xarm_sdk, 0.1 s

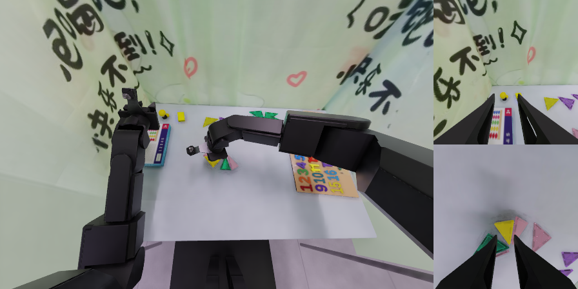R 464 45 64, 0 15 -99, 96 27 4, 29. L 572 266 255, 98 8 -20, 5 -99 -15, 40. Base. Camera 219 25 597, 50 1 -87, 0 -100 -1
right.set_servo_cartesian([464.4, 45.4, 64.4, 177.8, -8.6, 106.0])
right.set_gripper_position(250)
left.set_servo_cartesian([572.5, 265.6, 255.2, -142.2, -75.5, -34.3])
left.set_gripper_position(338)
base.move(0.0, 0.0, 0.0)

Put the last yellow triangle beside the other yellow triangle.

right.set_servo_cartesian([465.2, 45.5, 64.0, 177.6, -8.5, 106.1])
right.set_gripper_position(255)
left.set_servo_cartesian([572.4, 265.5, 255.2, -142.3, -75.4, -34.2])
left.set_gripper_position(335)
